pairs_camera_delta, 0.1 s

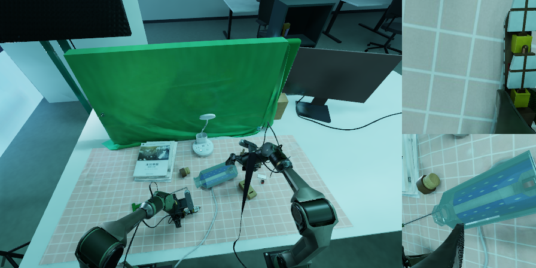R 175 156 858, -48 40 78, 87 33 37, 99. L -93 382 827, 25 59 76, 26 72 -64, 22. Camera 916, -2 -66 -75

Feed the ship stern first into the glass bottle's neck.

R: position x=+0 y=+0 z=+0 rotation rx=+0.1 ry=+0.1 rz=+0.0 grip=+1 | L: position x=-19 y=-28 z=+17 rotation rx=+0.1 ry=-1.5 rz=-2.6 grip=-5
